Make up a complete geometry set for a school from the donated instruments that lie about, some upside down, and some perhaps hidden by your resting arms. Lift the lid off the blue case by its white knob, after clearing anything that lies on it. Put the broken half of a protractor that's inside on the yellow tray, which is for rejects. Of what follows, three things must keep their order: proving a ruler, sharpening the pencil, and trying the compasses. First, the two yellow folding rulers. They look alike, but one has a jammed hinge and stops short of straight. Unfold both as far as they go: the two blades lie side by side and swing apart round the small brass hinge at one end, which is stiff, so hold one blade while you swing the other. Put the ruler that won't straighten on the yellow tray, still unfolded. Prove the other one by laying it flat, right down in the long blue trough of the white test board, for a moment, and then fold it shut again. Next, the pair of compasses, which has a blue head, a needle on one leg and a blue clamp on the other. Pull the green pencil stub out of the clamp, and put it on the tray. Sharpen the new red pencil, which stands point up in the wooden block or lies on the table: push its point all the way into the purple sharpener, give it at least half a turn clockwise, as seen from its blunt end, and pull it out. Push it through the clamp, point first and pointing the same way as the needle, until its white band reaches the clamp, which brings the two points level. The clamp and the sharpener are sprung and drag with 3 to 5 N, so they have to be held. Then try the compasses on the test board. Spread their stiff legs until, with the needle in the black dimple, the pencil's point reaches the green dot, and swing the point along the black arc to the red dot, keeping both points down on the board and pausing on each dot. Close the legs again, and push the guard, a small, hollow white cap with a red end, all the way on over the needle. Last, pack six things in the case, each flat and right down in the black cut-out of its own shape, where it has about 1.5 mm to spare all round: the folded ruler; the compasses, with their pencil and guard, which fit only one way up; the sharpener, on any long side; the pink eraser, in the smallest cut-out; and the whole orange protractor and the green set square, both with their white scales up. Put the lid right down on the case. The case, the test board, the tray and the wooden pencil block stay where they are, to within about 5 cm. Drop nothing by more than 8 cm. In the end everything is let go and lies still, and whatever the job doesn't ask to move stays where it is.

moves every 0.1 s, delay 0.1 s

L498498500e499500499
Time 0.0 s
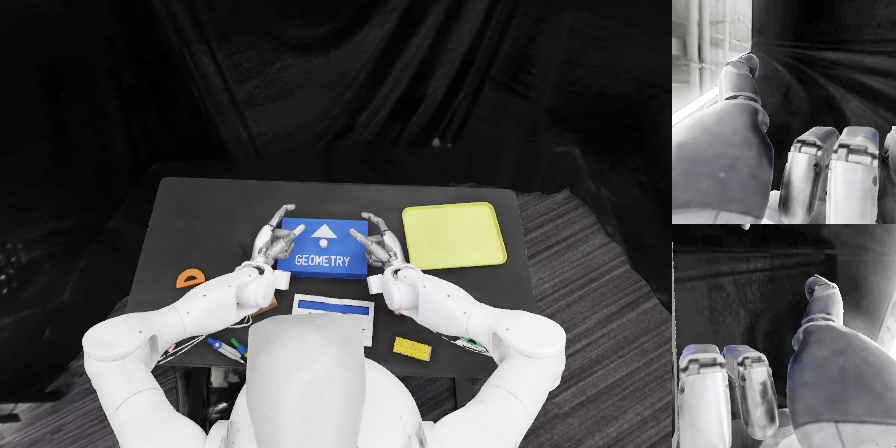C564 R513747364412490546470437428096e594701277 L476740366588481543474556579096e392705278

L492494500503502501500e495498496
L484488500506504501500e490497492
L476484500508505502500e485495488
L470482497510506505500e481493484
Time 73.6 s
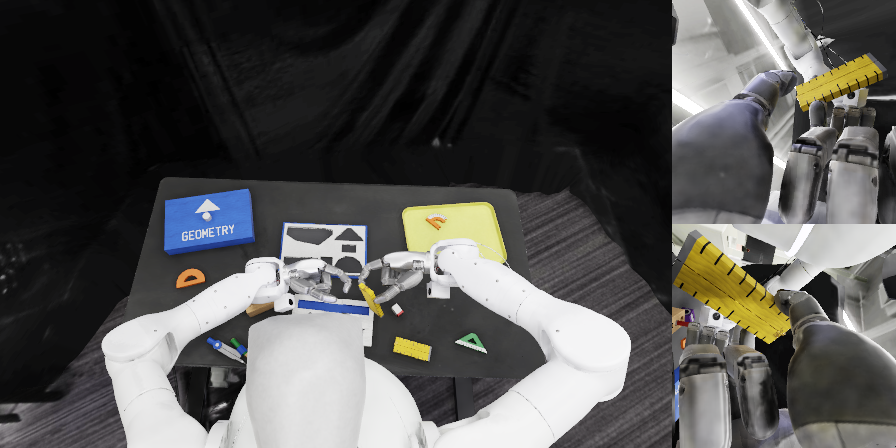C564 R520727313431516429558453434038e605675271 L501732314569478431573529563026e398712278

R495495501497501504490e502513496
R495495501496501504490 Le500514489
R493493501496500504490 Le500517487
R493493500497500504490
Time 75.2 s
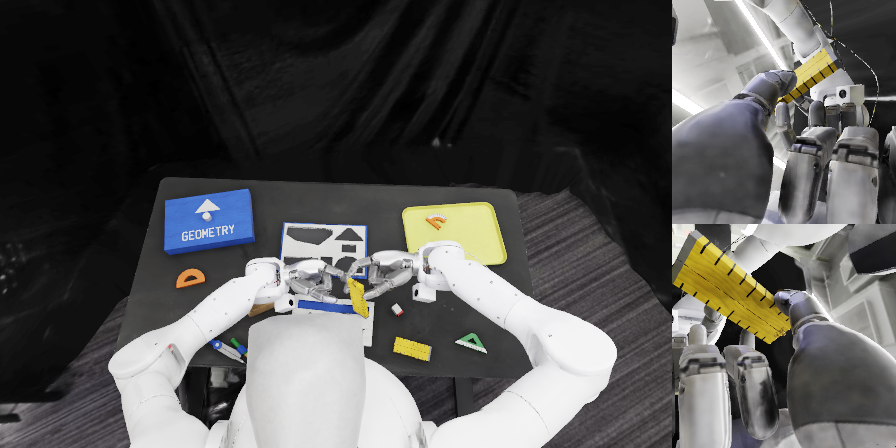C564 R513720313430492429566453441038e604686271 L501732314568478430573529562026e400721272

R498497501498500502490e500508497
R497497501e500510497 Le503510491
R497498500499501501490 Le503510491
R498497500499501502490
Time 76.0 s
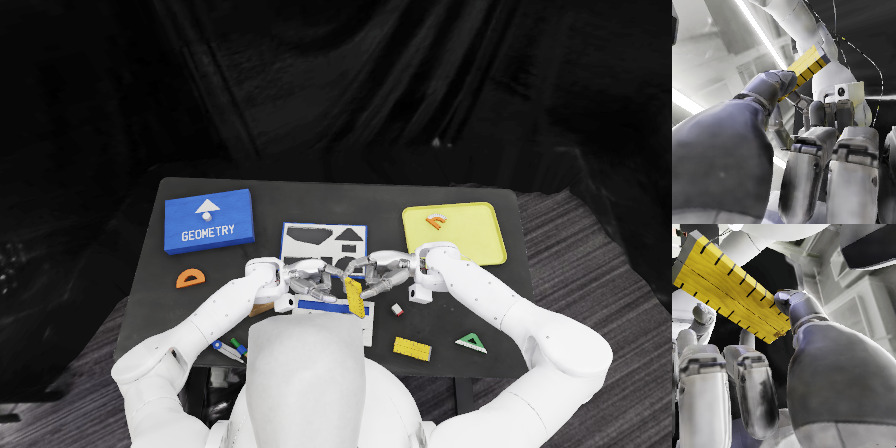C564 R511718312431486429568454443038e604689270 L501732314569478431573529563026e401724270

Re501505497 Le502505495
Re501505497 Le501505495
hold
hold
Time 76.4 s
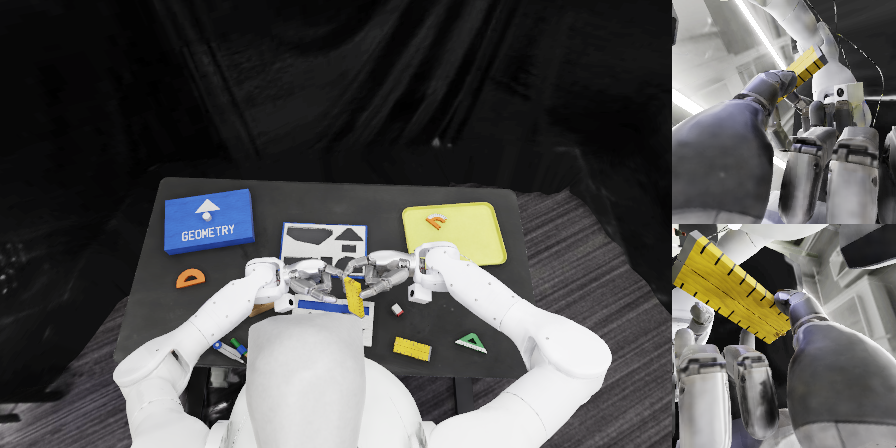C564 R511718313431486429568454443038e604690270 L501732314568478430573529562026e402725269

hold
hold
hold
hold
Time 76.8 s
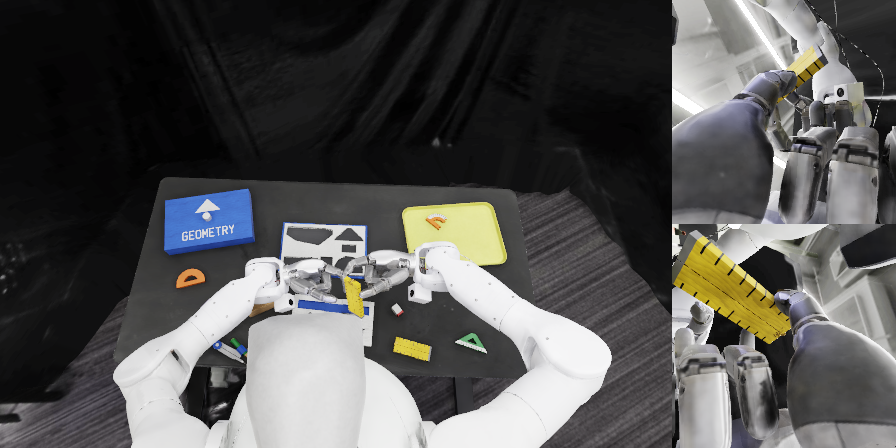C564 R511718313430486430568454442038e604690270 L501732314569478431573529563026e402725269

hold
L503499496500500500494
L506499493500499500494
L506499494
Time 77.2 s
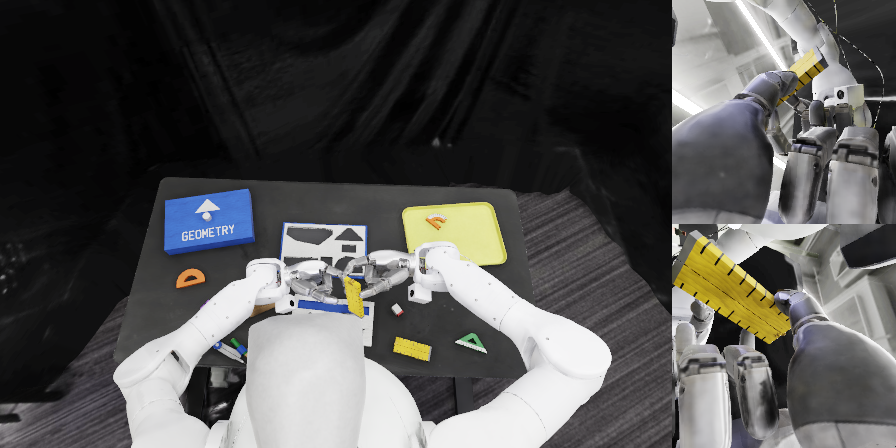C564 R511718313430486430568454442038e604690270 L502731313569478431572529563023e402725268

L505499495
L505499496
L503499497
L503499497
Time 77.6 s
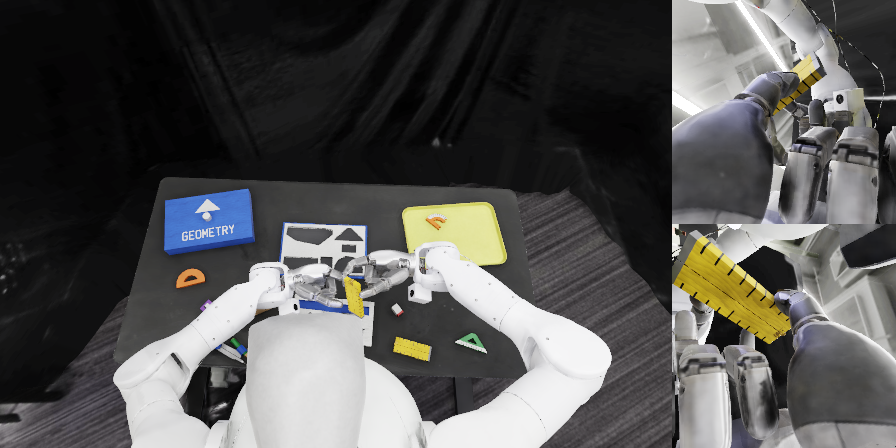C564 R511718313430486430568454442038e604690270 L504731310569478431572529563021e402726267

L504500497e503506494
L504500496e503507493
L503499496
L503499498
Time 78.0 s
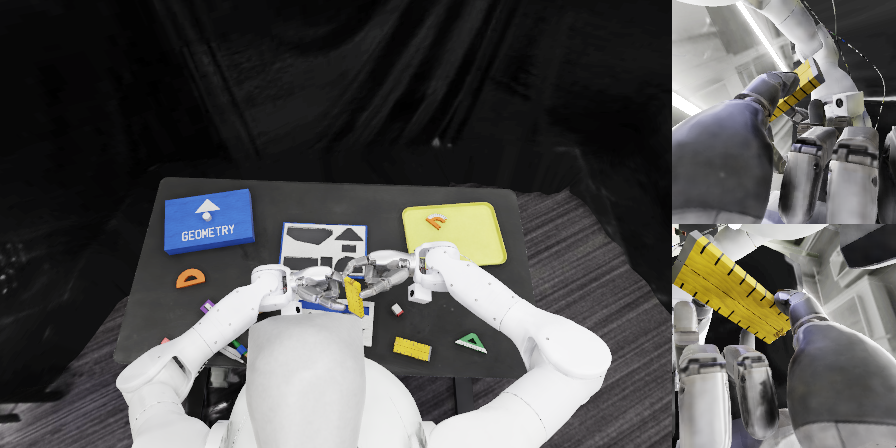C564 R511718313430486430568454442038e604690270 L506731309569478431572529563021e403728266

L503499498499499500500
L502499498
L502500498
L502500498
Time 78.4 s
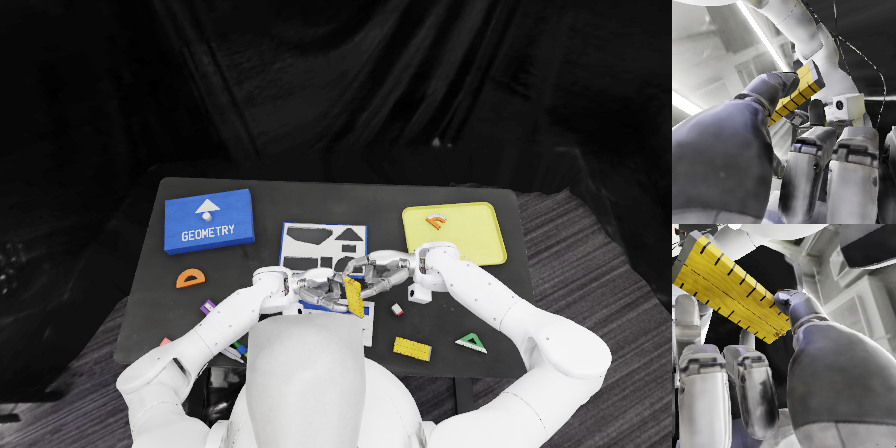C564 R511718313430486430568454442038e604690270 L507730308569478432572529563021e402728265

L502500498
L502500498
L502500499
L502499499500500500493
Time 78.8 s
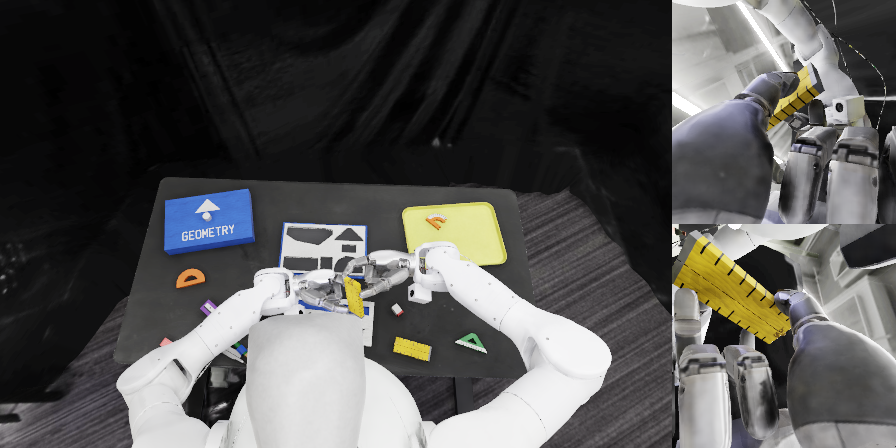C564 R511718313430486430568454442038e604690270 L508730307569478432572529563021e403729265

L502498499500500500493
L502498499
L502499498e502504496
L502499499e502504496
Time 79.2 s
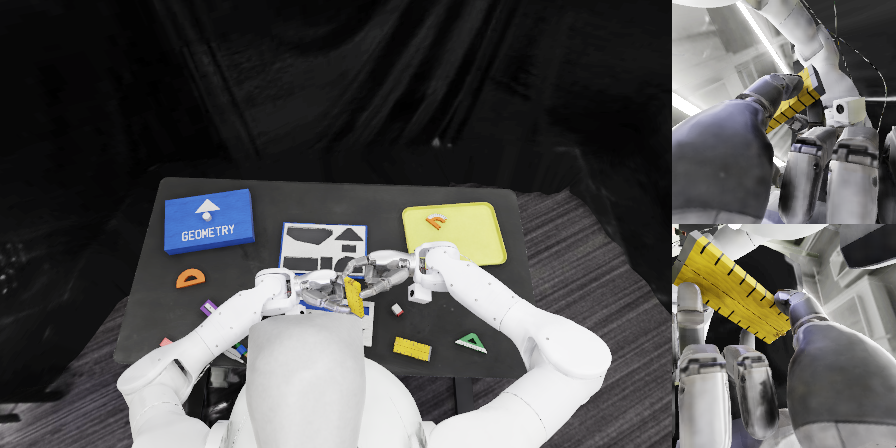C564 R511718313430486430568454442038e604690270 L509730306569478432572529563014e403729265

L502499499500500500487
L501499500500500500487
L500500500500500500493
L500500500500500500493
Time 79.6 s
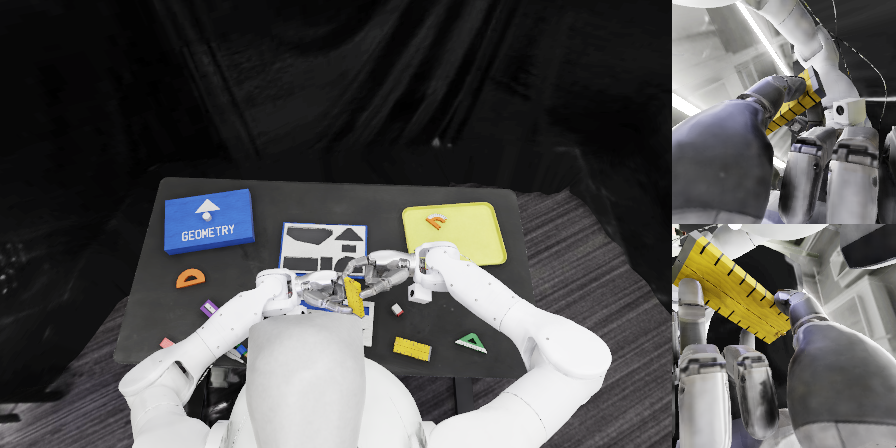C564 R511718313430486430568454442038e604690270 L509729306569478432572529563009e403730264

L500500500500500500493
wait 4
R500500500499500500516
R500500500499500500516
R500500500500500500510
hold
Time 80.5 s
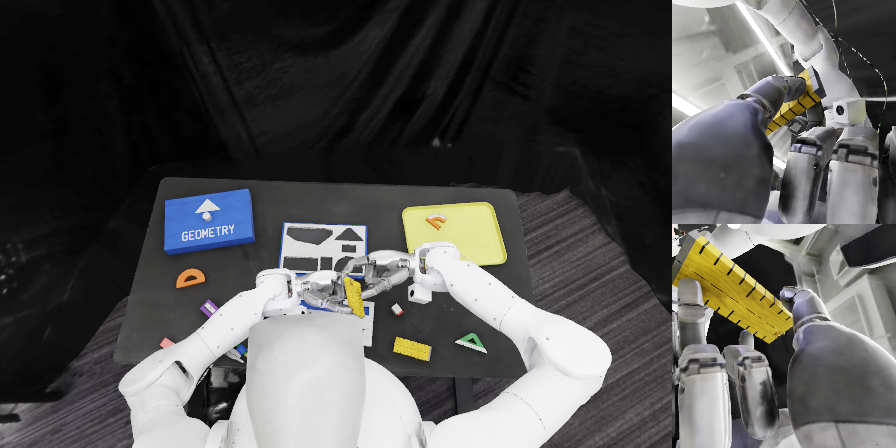C564 R511718313430485430568454443049e604690270 L509729306569478432572529563009e403730264

hold
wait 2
R505501504
R509502508
R507501506
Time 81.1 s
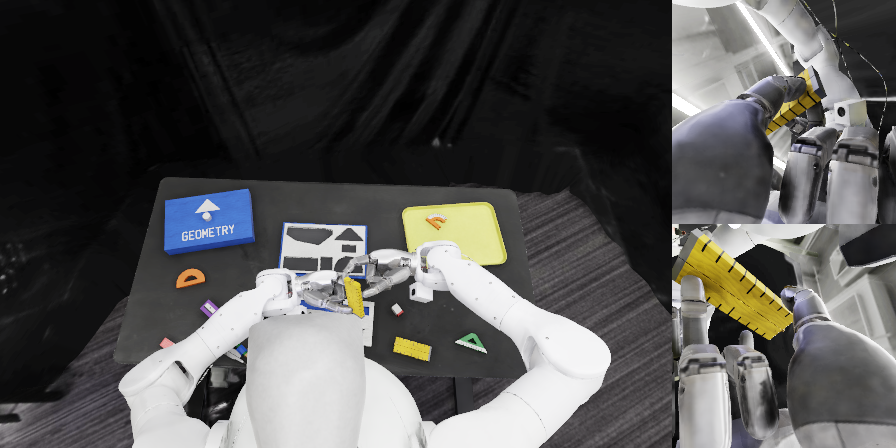C564 R512718314430485430568454443050e604690270 L509729306569478432572529563009e403730264

R505504506500503499475
R505507508500506497475
R506509508500506496492
R506507507500505497500e503505493
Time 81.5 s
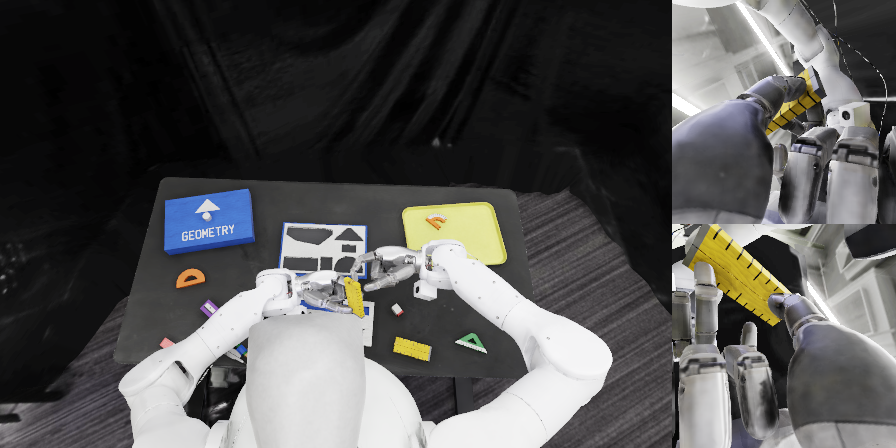C564 R514720317426488434563452439026e604690269 L509729306569478432572529563009e403730264

R502509505500508496500e505505489 L497503504499495502494
R499513504500511495500 L495507508498490505494
R499512503500510495500 L494508509498490506494
R499512502500510495500 L494507508498491505494
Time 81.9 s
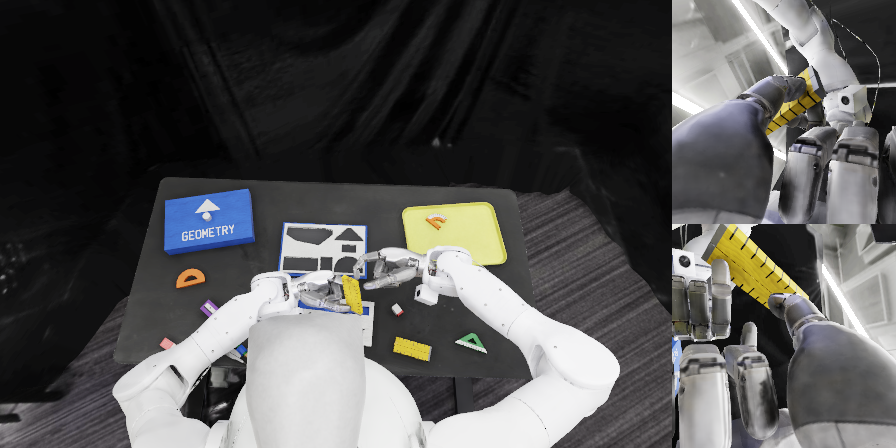C564 R515725319418493444551449431026e607691265 L508731308576480439564534569009e400729261

R499513503500511495500 L494508509497490505494
R499512503500510495500 L494508509497491505494
R499512503500510495500 L494507508498491505494
R499513503500511494500 L494507508498490506494
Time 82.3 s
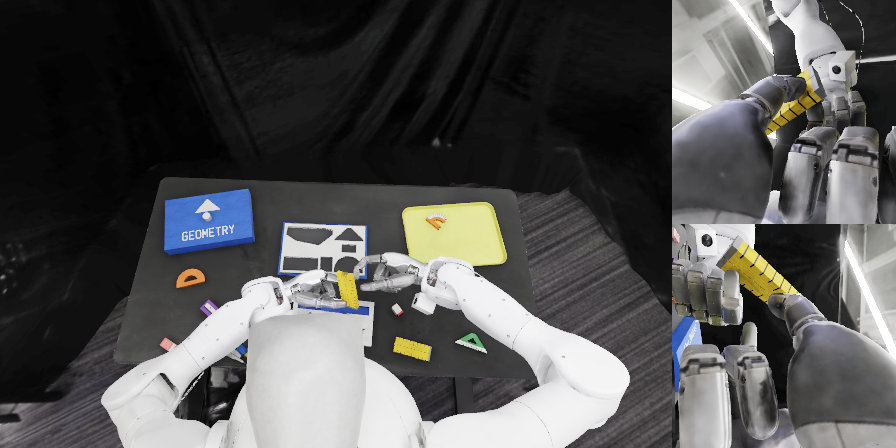C564 R514730321410500457536446424026e609690261 L505734312586484451551541576009e396728257

R499512503500511494500 L494507508498490506494
R499511503500510495500 L494507508498491505494
R499510502500509496500 L495507507498492504494
R499509502500508496500 L495506506498493504494
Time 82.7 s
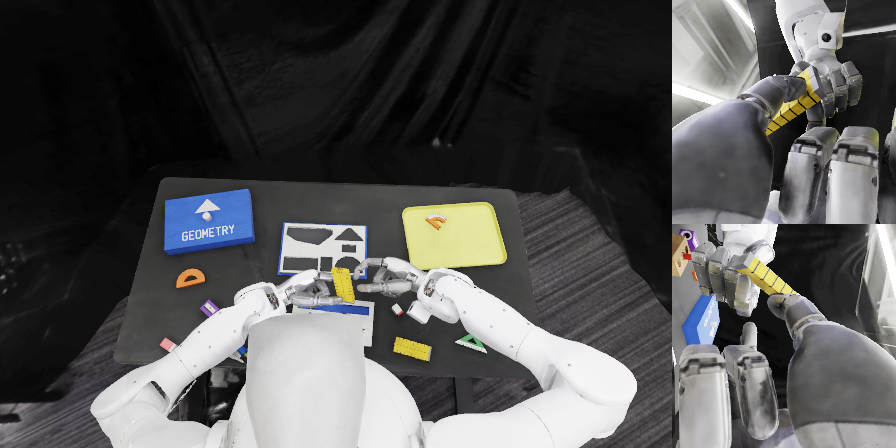C564 R513735322404508472518444419026e610689258 L503737315593490464536547581009e393727253

R499508502500507497500 L496505506499494504494
R499508502500506497500 L497504506499494503494
R499508501500506497500 L497504505499494503494
R499506501500505497500 L496504504499495503494e495495500
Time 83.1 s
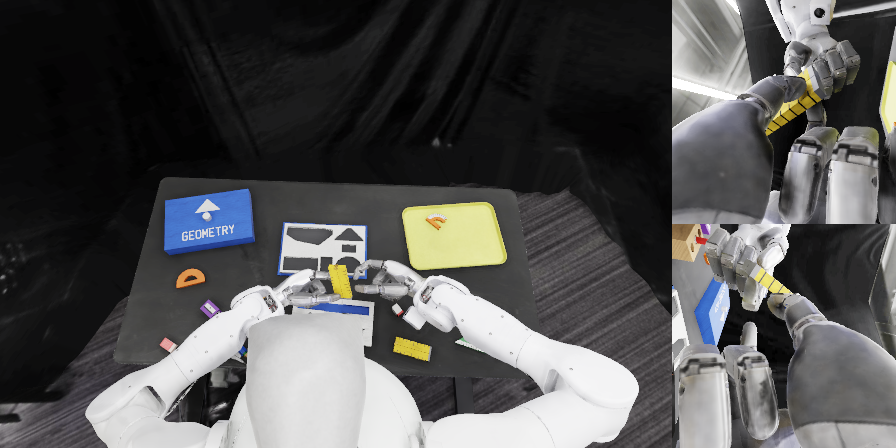C564 R513739323402513483507444418026e611689256 L501739318596495474525550583009e391726252

R500506501500505497500 L497504504499496502494e495495500
R500505501500505498500 L497503504499496502494
R499505501500504498500 L498503503499496502494
R499504501500503498500 L498502502499497502494
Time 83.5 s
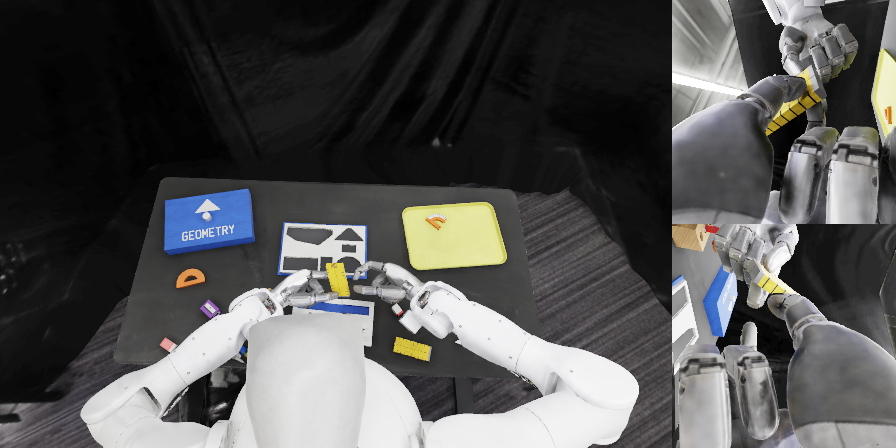C564 R512741324402517490499444417026e611690256 L500741319598498480518552583009e390725251

L498502502499497502494
L498502503499497501494
L499502503500497501494
L499502502500497502494
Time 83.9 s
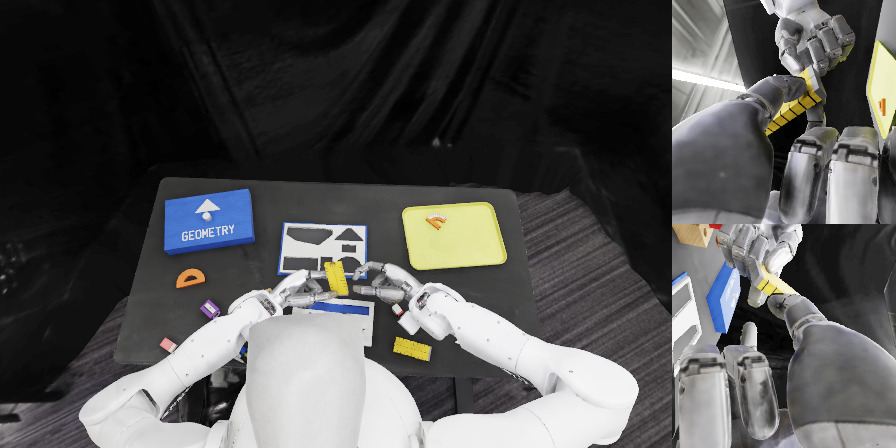C564 R512742324402518492496444417026e611690256 L499742320599500484513554583009e389725250

L498502502
L498502502499498501494
L498502502499497501494
L498502502499497501494
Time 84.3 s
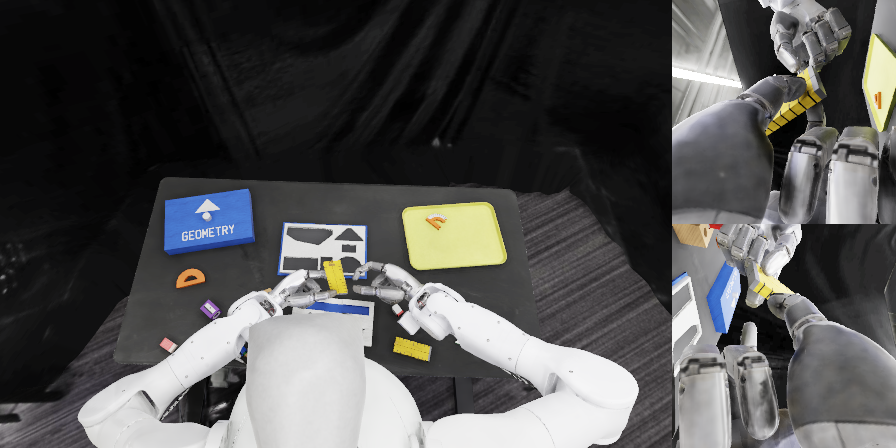C564 R512742324402518492496444417026e611690256 L499743321599502488509554583009e389725250

L499502503499497502494
L499502503500498502494
L498502502500498501494
L498502502499498501494
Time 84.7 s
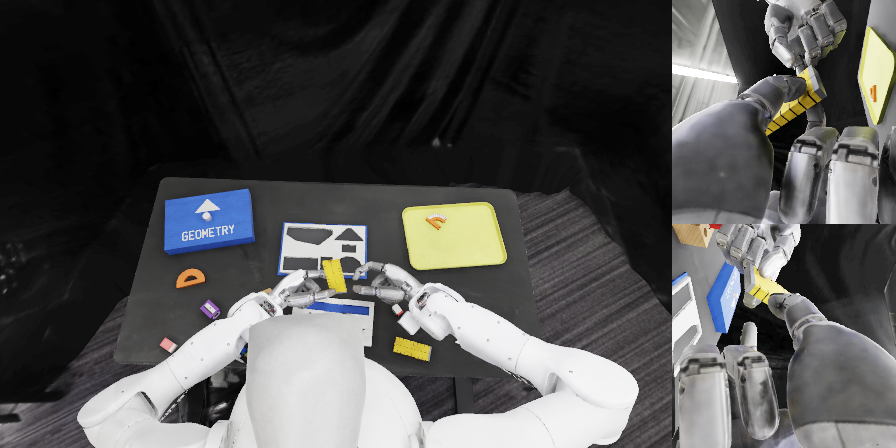C564 R512742324402518492496444417026e611690256 L498743322600504492505555583009e389725249

hold
hold
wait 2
R496501499500500500494
R493502499500500500494
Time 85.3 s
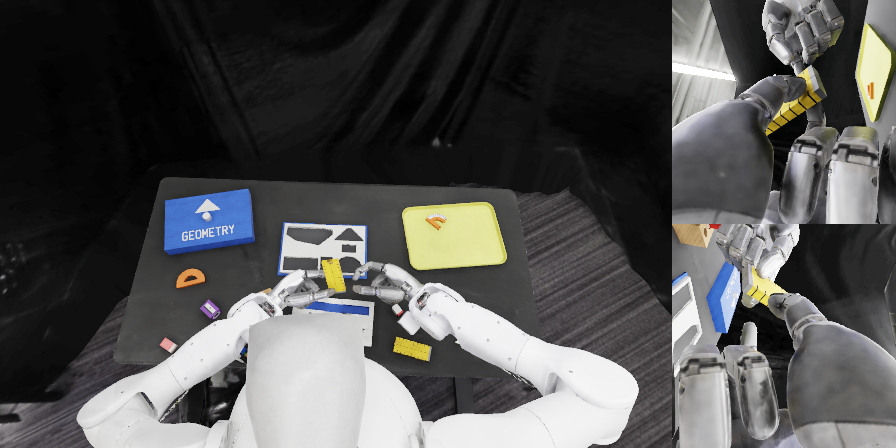C564 R512742324402518492496444417025e611690256 L498744322600504493504556583009e388725249

R492502499
R493502499501500500500
R494501499
R496500499
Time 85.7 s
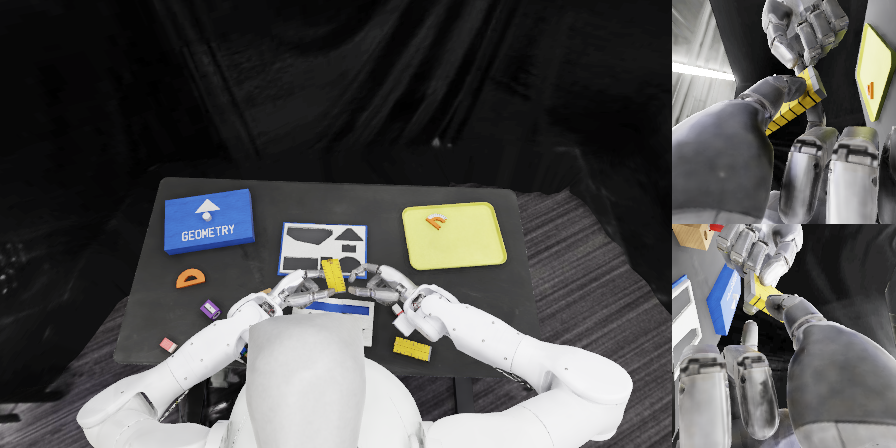C564 R509743323402519492496444417021e610691257 L498744322600504493504556583009e388725249

R496501499
R495502499501501500500
R495501499
R496500500
